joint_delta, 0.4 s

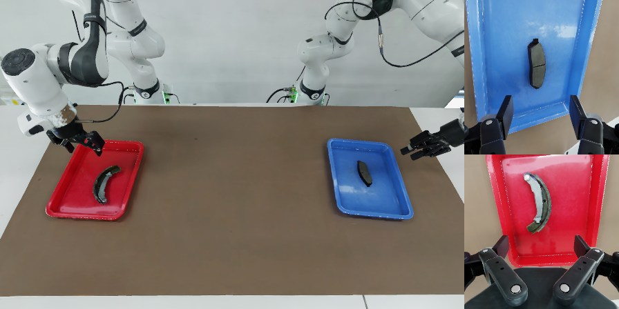R joints -3 -1 -5 -115 -1 114 2, 541 -468 177, -3 0 -100, -14 -99 0, 88. L joints 13 16 14 -96 -29 92 38, 534 592 160, -6 -52 -85, 1 -85 52, 59. Camera 1053 -28 861, -59 3 -80, 2 100 2

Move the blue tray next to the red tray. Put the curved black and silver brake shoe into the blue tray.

R498565498435499645486500 L623751478718388355631489
